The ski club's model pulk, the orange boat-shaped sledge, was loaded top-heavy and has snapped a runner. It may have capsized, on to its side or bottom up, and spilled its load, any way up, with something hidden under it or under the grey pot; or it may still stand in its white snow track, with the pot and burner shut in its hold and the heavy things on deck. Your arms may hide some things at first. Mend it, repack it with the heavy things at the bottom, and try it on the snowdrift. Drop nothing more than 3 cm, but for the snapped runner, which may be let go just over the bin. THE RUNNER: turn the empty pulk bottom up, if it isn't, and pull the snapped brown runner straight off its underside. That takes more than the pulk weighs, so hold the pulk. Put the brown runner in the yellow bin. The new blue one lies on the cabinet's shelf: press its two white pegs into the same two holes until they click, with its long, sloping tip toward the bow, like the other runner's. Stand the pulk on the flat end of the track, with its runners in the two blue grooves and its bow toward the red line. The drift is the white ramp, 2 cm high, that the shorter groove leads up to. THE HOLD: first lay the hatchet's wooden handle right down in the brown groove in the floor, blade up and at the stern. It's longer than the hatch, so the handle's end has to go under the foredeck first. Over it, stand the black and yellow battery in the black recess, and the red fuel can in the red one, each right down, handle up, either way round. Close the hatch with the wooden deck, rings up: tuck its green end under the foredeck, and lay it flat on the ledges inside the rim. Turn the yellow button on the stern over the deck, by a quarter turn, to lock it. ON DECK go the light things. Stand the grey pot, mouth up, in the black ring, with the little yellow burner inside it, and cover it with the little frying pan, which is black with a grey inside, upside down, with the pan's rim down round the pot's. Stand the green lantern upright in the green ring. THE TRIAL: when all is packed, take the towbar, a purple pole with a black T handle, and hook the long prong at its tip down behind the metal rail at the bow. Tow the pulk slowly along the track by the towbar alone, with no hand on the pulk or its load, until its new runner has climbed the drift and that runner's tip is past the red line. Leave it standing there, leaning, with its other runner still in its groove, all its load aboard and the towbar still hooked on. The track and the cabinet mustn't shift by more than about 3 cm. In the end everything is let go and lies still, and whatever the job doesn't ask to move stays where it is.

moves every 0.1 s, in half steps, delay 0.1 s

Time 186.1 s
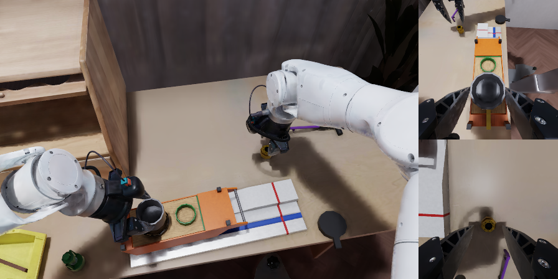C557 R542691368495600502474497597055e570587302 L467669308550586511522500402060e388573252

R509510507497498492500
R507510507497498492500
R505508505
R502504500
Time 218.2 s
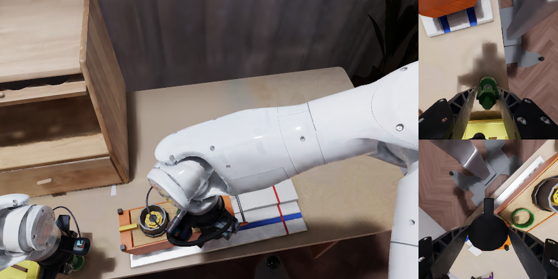C557 R499668304518598498422516560069e559571301 L417698291500600500498500400036e383579244

R447494506501504508490
R434494510501506510490
R424492511503508512490
R447496506501506508490
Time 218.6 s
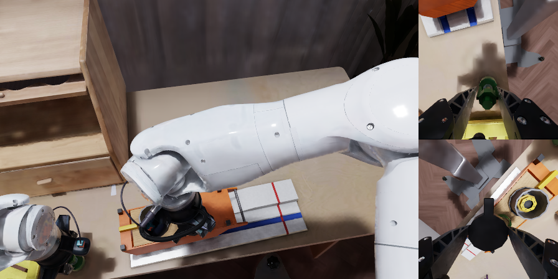C557 R486667306511599499424510564069e552573303 L417698291500600500498500400036e383579244

R451496506501504508490
R449496508501504510490
R449496506501504510490
R459498505501504508490e476500499
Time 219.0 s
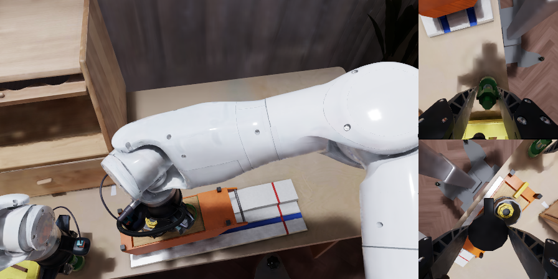C557 R476667308505600499425504566069e548575303 L417698291500600500498500400036e383579244

R467498504499504506490e480498500
R479496506
R479496504502502502490
R482498500500500504490
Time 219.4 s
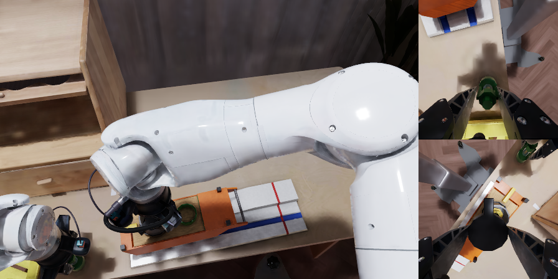C557 R472666309503600500426502568069e545575303 L417698291500600500498500400036e383579244

R482498500
R484498500500502504490
R482498500
R482498500500502504490
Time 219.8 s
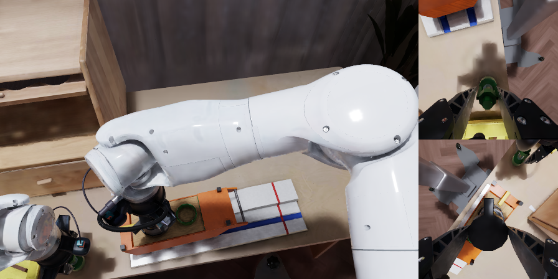C557 R469666309501600500427501568069e543576303 L417698291500600500498500400036e383579244

R488498499
R496498500
hold
hold
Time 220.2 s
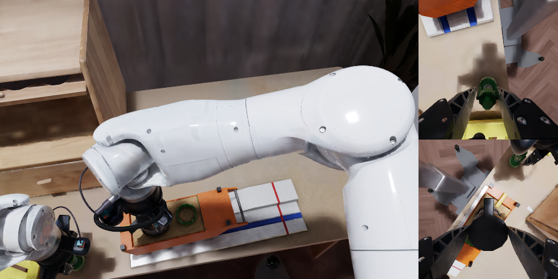C557 R468666309500600499427500568069e543576303 L417698291500600500498500400036e383579244

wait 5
R498508500
R498516500502500500490
R500518498
R500516496
R500516498
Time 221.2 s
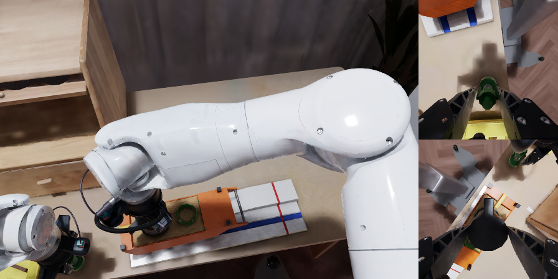C557 R468668309499600500427500569069e543578304 L417698291500600500498500400036e383579244

R500518498
R500514498502500500490
R500506498
hold
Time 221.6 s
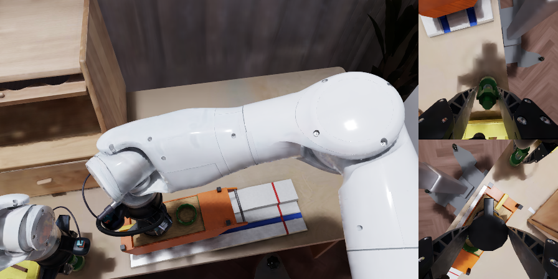C557 R467671309499600500427499569069e542579304 L417698291500600500498500400036e383579244

hold
hold
R502504502
R502506502
R502512500
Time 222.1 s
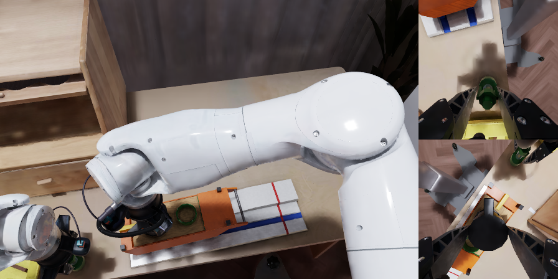C557 R468671309499600501427499569069e542580304 L417698291500600500498500400036e383579244

R500514500
R500516500
R500514502
R500514500
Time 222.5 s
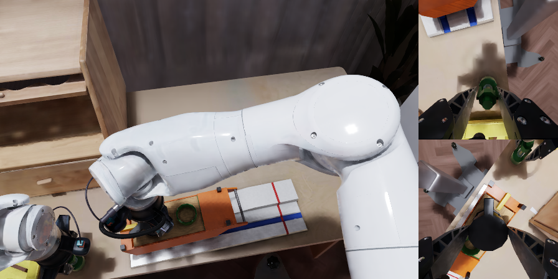C557 R468674309499600501428499569069e542581304 L417698291500600500498500400036e383579244

R498512498
R498512498
R500500500
hold
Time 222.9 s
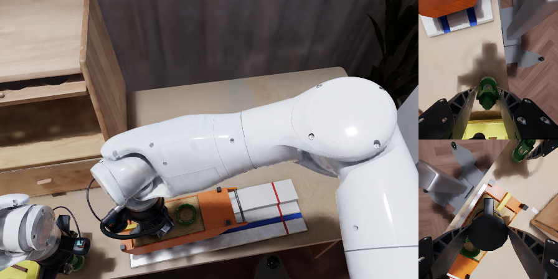C557 R468675309499600501428499569069e542582304 L417698291500600500498500400036e383579244

R500500500
hold
R500500500500500500514 L500490500
R500500500500500500511 L500478500
R500500500500500500508 L511462507504504500490
L521452513506506501490
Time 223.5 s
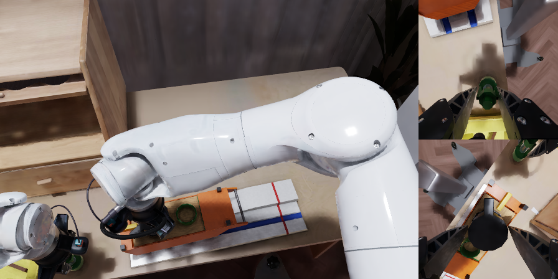C557 R468675309499600501428499569079e542581304 L417694291499600501497501400036e383577243

R500484500 L534446520510508501490
R500468500 L539444527514512504490
R509446507502502502500 L549442530516514504490
R522436517504504502500 L554440533518516502490e504486502
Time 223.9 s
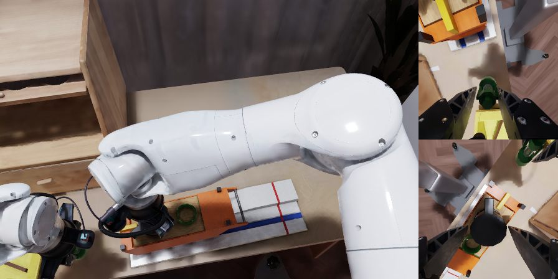C557 R469670309499600501428499569079e545579304 L425683296497600509490509401036e384574242

R541464531505508505460 L551448530516514502490e504490502
R554496537505510505460 L543458525514512502490
R564514540505512505465 L538464523512512501490
R541510527504508502484 L524474515508508501490
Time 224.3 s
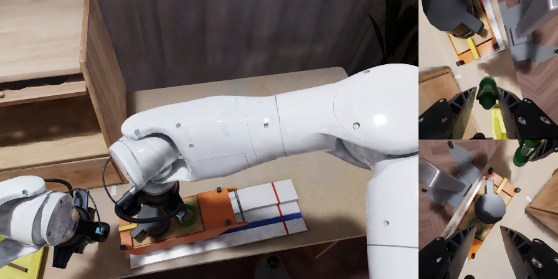C557 R478666316496600505432493573036e554576303 L433674301497598519481519404036e385571243

R542510523502506502494e537498494 L526474515508508501490
R551514530503508504500 L534468518510510503490
R564516540505512505500 L540462523512512503490
R543510527504508502500 L528474518510508501490
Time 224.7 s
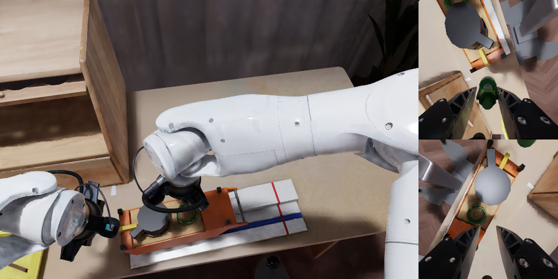C557 R488669323493599509437489577031e564576302 L439668305496597526475524406036e387568246

R543512525504506502500 L526474515508508501490
R550514534505508505500 L534470516508510503490
R562516538505512505500 L540466521510512503490
R543512525503508504500 L528476516508510503490
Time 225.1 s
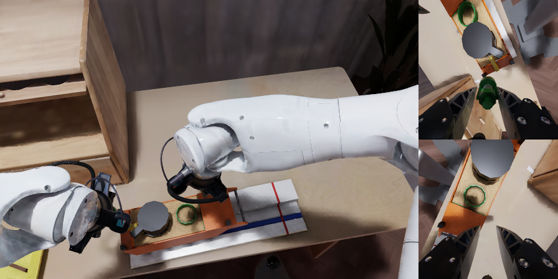C557 R498671330491599513441484579031e573578299 L445663309497595532469529410036e390565249

R543514525502506504500 L531478514506508503490
R552516533503508504500 L538472517508510503490
R564518538505512505500 L542470521508514503490
R545512526504508502500 L529480514504510502490
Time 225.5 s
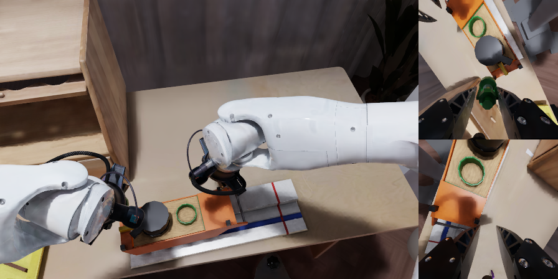C557 R508674336489598517446480582031e581580296 L452658312497593536461532414036e394562253

R543514525502508502500 L531480514504508502490
R550516534505508505500 L538476517505512505490
R564518540505512505500e545526475 L544474519505514507490
R545514526502510502500e532522482 L531482514502508504490
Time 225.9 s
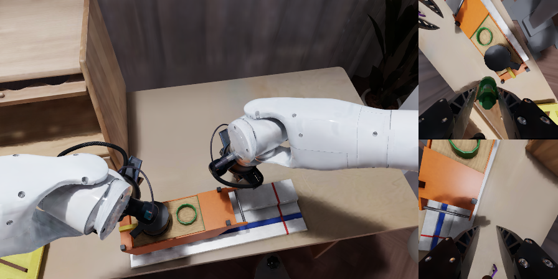C557 R519677343488597521452476584031e589582292 L460653315497592539453533418036e399558259

R543512525503508504500 L531486514502508502490
R550512534505508505500 L539488513500512504490
R566518538505512505500 L545486514497514506490
R545514528504508502500 L533490510500510504490
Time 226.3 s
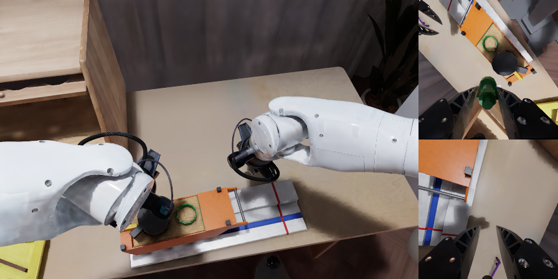C557 R527679349485596525457471585031e594585289 L467651317497592538446531421036e405556263

R547514526502508502500 L529494508498510502490
R552514535505510505500 L535498506494512503490
R566518540505512505500 L539496509494512503490
R545516526502508502500 L527498507496508502490
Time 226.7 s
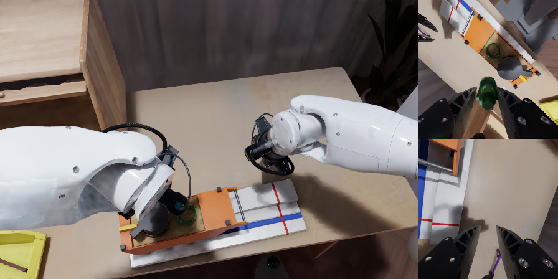C557 R537682356484595528463468587031e598588286 L474651319498593536439527425036e411554267

R547514528504508502500 L524504503494508501490
R552516533505508505500e518522484 L528510499490510503490
R568518538505512505500e518524482 L532510500490510503490
R545512526503510504500 L522506501494508503490
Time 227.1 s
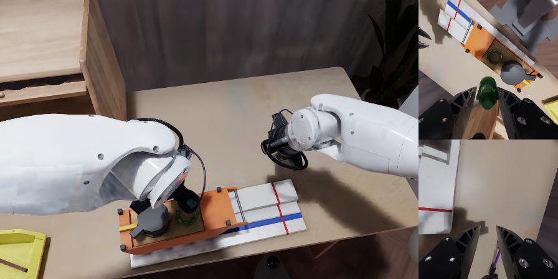C557 R549685363483593533469463588031e601591283 L480652319498596529434521428036e416554271

R545512528504510502500 L514512498490506501490
R550514534505508505500 L515522492486506500490
R564518538505510505500 L515526492484506500490
R547512526504510502500 L511518493488504501490
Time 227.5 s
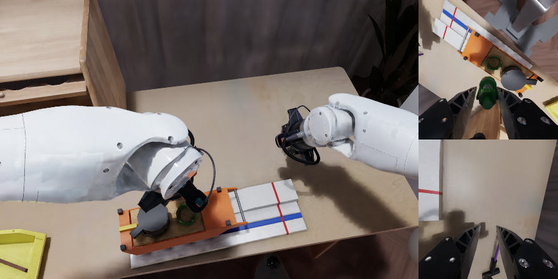C557 R557687369482591537475460588031e602593282 L482656317499598521430514430036e419556274

R545512528504510502500 L509516495490502499490
R552514535505510505500 L511522491488504499490
R564518538505510505500 L511526489486506500490
R543512527503506504500 L507518493490504501490
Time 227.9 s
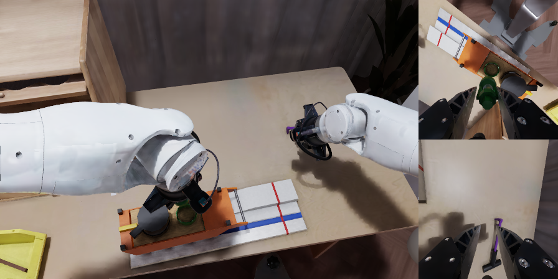C557 R569690376482589541482456588031e602595282 L484661315500599512428508431036e422559278

R543512529504508502500 L505516495490502501490
R544512534503508504500 L505516493490502501490
R547514530503508504500e493526505 L505516493490502499490
R539512525504508502500e494524503 L505512495492502499490
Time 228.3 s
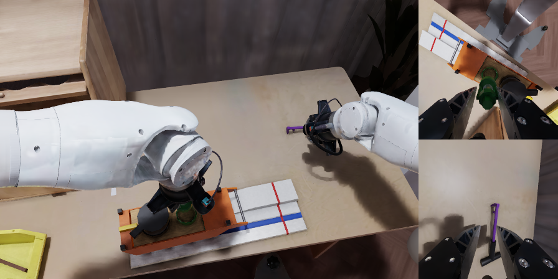C557 R578693382482588545488453587031e600598283 L486664314500600505427503432036e424561280

R524510515502506502500 L502510496
R518506514 L502508496496502500490
R516504514502502502500 L500506496
R517506512502504502500 L500504498496502502490
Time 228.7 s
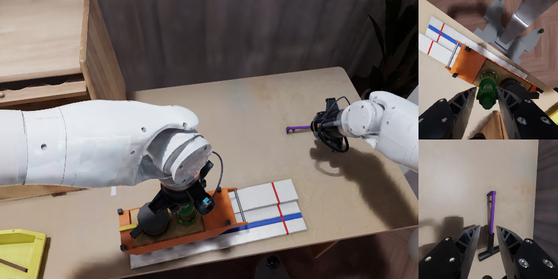C557 R582694385482587546490452587031e599600284 L486665314500600503426502432036e424562281

R513506510 L502504498
R509504509502502500500 L502504498e498512504
R509502509 L500504498e496512503
R509504509502502502500 L502504498496500498490
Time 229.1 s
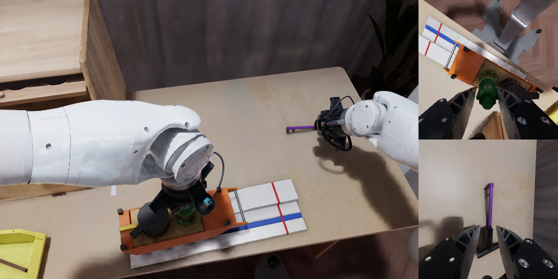C557 R585695386483586547492451587030e598602285 L486666313499600501426500433036e425563281

R509504509 L502502498
R505504505
hold
hold
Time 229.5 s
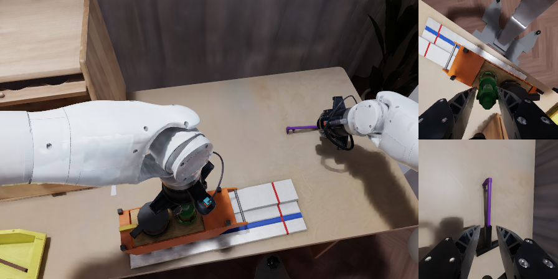C557 R587695388482586548493450586030e598602285 L486666313500600500426500433036e424564282

hold
hold
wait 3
L500506500
L500512500
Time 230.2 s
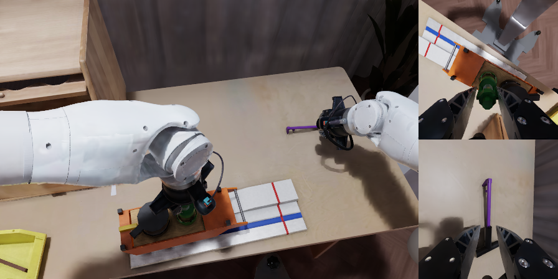C557 R586695388482586548493450586030e598603285 L486666313500600500426500433036e424565282

L498512500
L498512500
L500514502
L500512502
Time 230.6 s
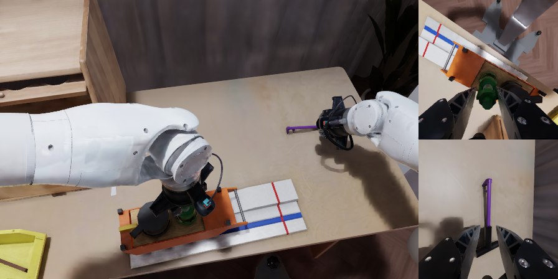C557 R586695388482586548493450586030e598603285 L486669313501600500426500433036e424566282

L498512500
L498514500
L498512500
L500512500
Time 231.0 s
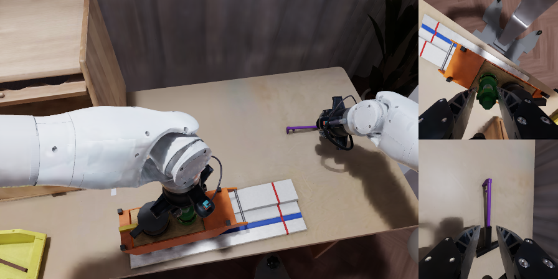C557 R586695388482586548493450586030e598603285 L486671313500600500426500433036e425567283

L500514500
L500512500
L500512500
L500516500
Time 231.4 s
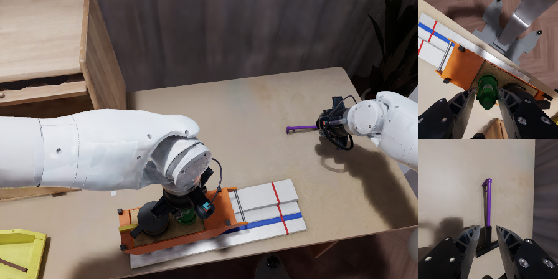C557 R586695388482586548493450586030e598603285 L486673313501600500426500433036e425568283

L498514500
L498510500
L500512500
L500514500
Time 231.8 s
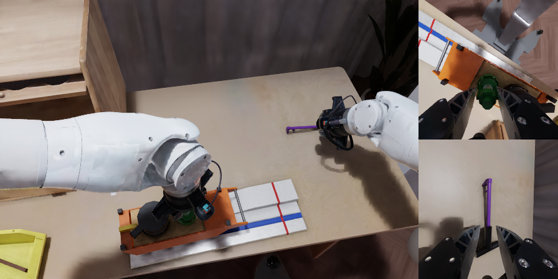C557 R586695388482586548493450586030e597603285 L486675313500600500426500433036e425569284

L500500500
hold
L500500500
hold
R495520511500500500490 L500500500500500500514
R489540523500500500490 L500500500500500500508
R487540521500500498495 L500500500500500500505
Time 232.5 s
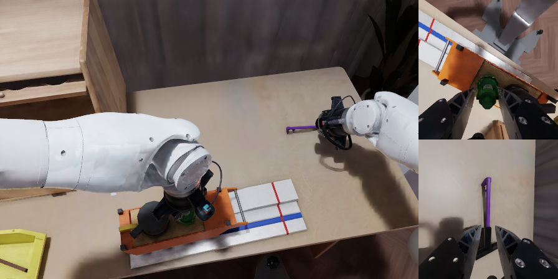C557 R585699390482586548493450586022e595605287 L486675313500600500426500433044e425569284

R494530515
R497514510500500500479 L500486500
R500506502500500500479 L500474500
R502500500500500500492 L500458500
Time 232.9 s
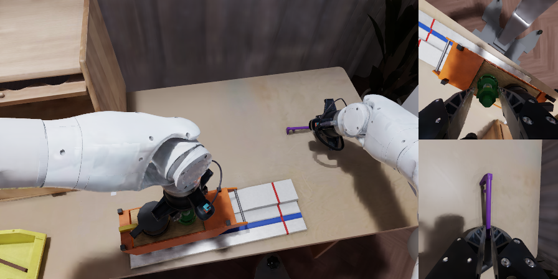C557 R584703392482586548493450586008e590609290 L486672313500600500426500433043e425567283

R502500500500500500493 L500452500
R502500500500500500493 L502456502
R500500500500500500493 L500464500
L500476498
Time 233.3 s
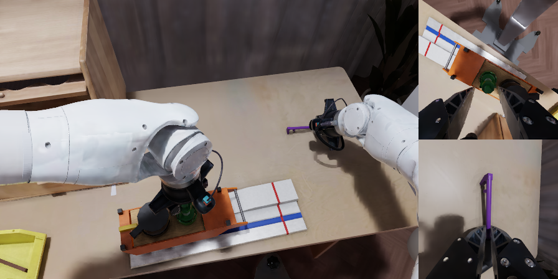C557 R584703392482586548493450586008e590609290 L486664313500600500426500433043e424563281

L500480500
L500482498
L500482500
L500484498
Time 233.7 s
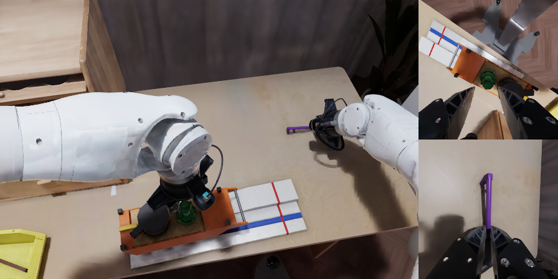C557 R584703392482586548493450586008e590609290 L486660313500600500426500433043e423562280

L500484500
L500484500e490502497
L500486500e490504499
L502494498
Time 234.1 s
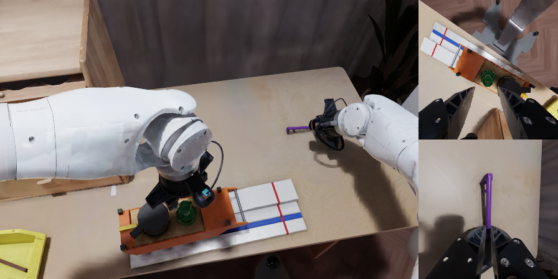C557 R584703392482586548493450586008e590609290 L486657313500600500426500433043e422561279

hold
hold
hold
R500488498 L490498497500500500517
R498474496 L482496496500500500517
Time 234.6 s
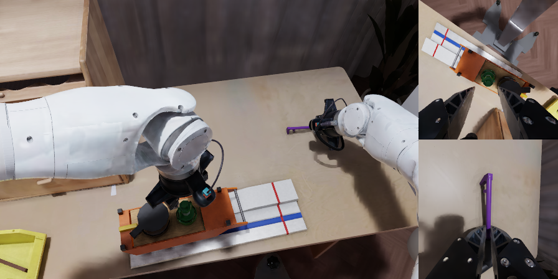C557 R583702391482586548493450587008e592607289 L485657313500600500426500433055e421561278

R488460480 L478492497500500500509
R476454463500500498493 L478492497
R478466469 L486494500
R476476465502498498493 L484494498
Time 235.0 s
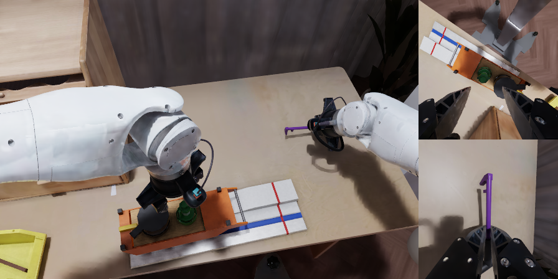C557 R579695385483586548492450587008e599601284 L481656312501600500426500433060e417560276

R470482450 L476492497
R461480443500498498493 L472490497
R473482460 L482494498
R473482460 L480494498
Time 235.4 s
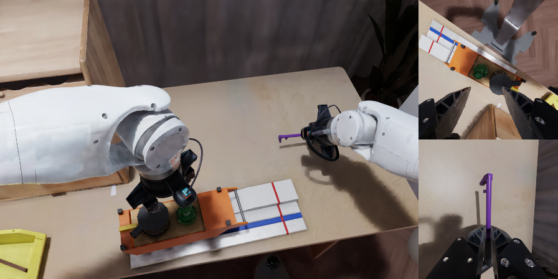C557 R573692376484586547491451587008e604598278 L478655312501600500426500433060e414560274

R470482452502500496493 L472490497
R460480445 L468488496
R470484462 L480492498
R474484463500498498493 L480492498
